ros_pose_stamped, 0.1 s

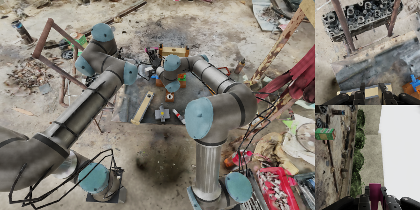R 718 132 287, 87 49 0, 0 0 100, 21. L 489 272 305, 20 -1 -98, 90 -39 19, 27. Camera -135 47 1015, 54 1 -84, 6 -100 2
right_pose: {position: {x: 0.7179, y: 0.1324, z: 0.2872}, orientation: {x: 0.356, y: 0.612, z: 0.610, w: 0.356}}
right_gripper: {position: 0.0209}
left_pose: {position: {x: 0.4894, y: 0.2723, z: 0.3048}, orientation: {x: 0.828, y: 0.551, z: 0.081, w: 0.058}}
left_gripper: {position: 0.0266}

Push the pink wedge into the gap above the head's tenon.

right_pose: {position: {x: 0.7180, y: 0.1287, z: 0.2892}, orientation: {x: 0.355, y: 0.612, z: 0.610, w: 0.357}}
right_gripper: {position: 0.0000}
left_pose: {position: {x: 0.4894, y: 0.2723, z: 0.3048}, orientation: {x: 0.829, y: 0.551, z: 0.082, w: 0.058}}
left_gripper: {position: 0.0264}
